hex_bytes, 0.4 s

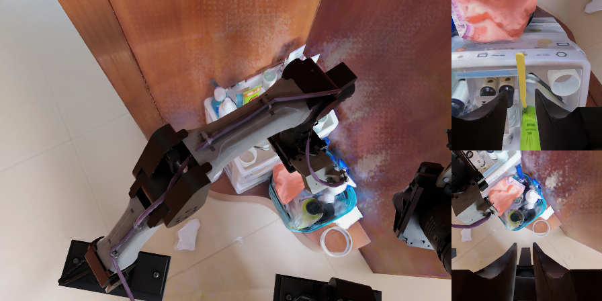R 250 470 83, 11 71 70, 99 0 -16, 17. L 123 698 237, 9 97 -20, -89 -1 -46, 30. Camera 1028, 0 95 31, 100 0 0

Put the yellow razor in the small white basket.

8008008007FC807805D1582D8078257F88457E8A78
